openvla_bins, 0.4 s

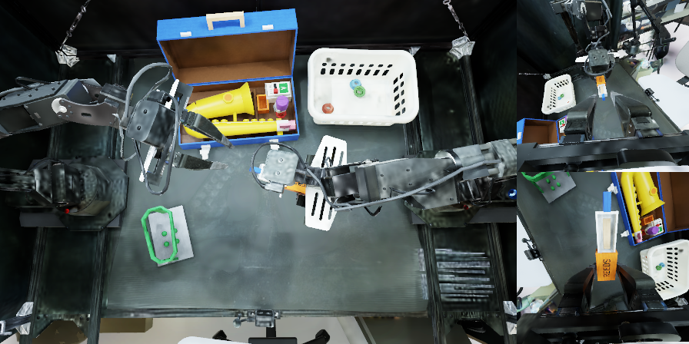R 87 24 611, -28 4 96, 23 -97 11, 35. L -54 -27 497, 87 33 36, -32 94 -8, 25. Camera 860, -2 -22 -98

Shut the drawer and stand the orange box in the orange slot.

130 127 108 130 121 125 0 132 132 130 126 126 115 101
